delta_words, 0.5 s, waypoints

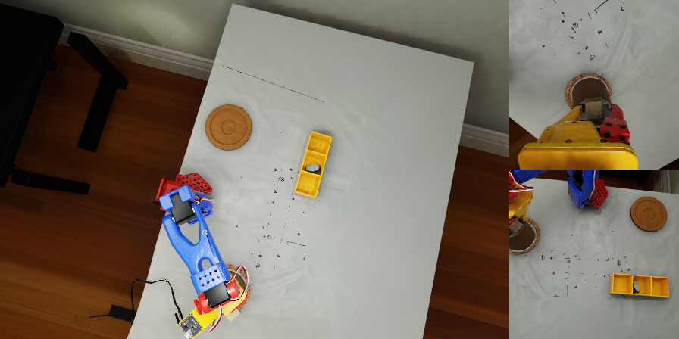R -42 682 -136, 5 99 -10, 66 -11 -75, 35. Camera 800, 0 99 14, 100 0 0

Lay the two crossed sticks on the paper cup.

R up 25 away 5 tipnear 5 tipright 3 open 1
